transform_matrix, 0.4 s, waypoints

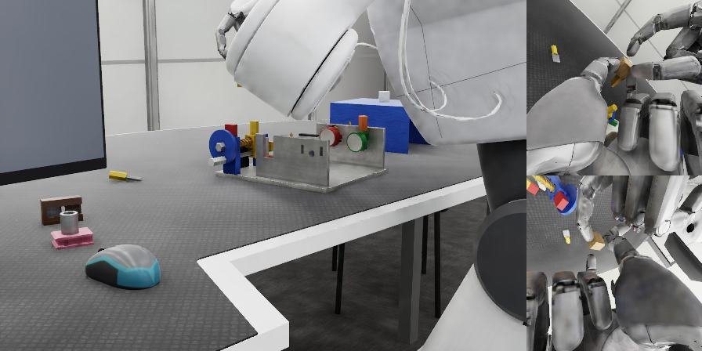R 460 69 230, -11 37 -92, -96 -28 0, 29, tips -52 -78 196, -50 -116 196, -28 -79 94, -8 -80 88, 11 -86 81. L 455 73 209, 95 26 15, 26 -96 -3, 16, tips -46 86 188, -46 113 190, -26 85 90, -5 87 85, 13 92 75. Camera -397 926 251, 67 -72 -20, -73 -68 0
right matrix: 0.252 -0.961 -0.110 0.460 -0.885 -0.275 0.375 0.069 -0.391 0.003 -0.921 0.230; gripper: 0.029; thumb: -0.052 -0.078 0.196; index: -0.050 -0.116 0.196; middle: -0.028 -0.079 0.094; ring: -0.008 -0.080 0.088; little: 0.011 -0.086 0.081
left matrix: -0.137 0.263 0.955 0.455 -0.065 -0.964 0.257 0.073 0.988 -0.027 0.149 0.209; gripper: 0.016; thumb: -0.046 0.086 0.188; index: -0.046 0.113 0.190; middle: -0.026 0.085 0.090; ring: -0.005 0.087 0.085; little: 0.013 0.092 0.075

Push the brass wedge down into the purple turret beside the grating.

right matrix: 0.253 -0.961 -0.110 0.458 -0.885 -0.276 0.374 0.075 -0.390 0.002 -0.921 0.215; gripper: 0.031
left matrix: -0.138 0.264 0.955 0.455 -0.065 -0.964 0.257 0.074 0.988 -0.026 0.150 0.209; gripper: 0.000; thumb: -0.047 0.085 0.188; index: -0.047 0.114 0.190
